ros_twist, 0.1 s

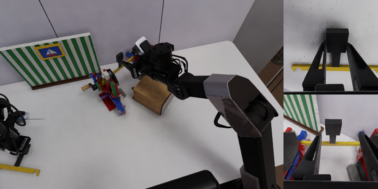R 525 -49 158, 82 51 -27, 53 -85 1, 54. L 330 386 13, -5 6 -100, -38 -92 -4, 28. Camera 58 25 663, 51 -13 -85, -26 -97 0

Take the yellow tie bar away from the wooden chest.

right_twist: {linear: {x: -0.003, y: 0.003, z: 0.001}, angular: {x: 0.00, y: 0.00, z: 0.00}}
right_gripper: {position: 0.054}
left_twist: {linear: {x: 0.000, y: 0.000, z: 0.000}, angular: {x: 0.00, y: 0.00, z: 0.00}}
left_gripper: {position: 0.000}
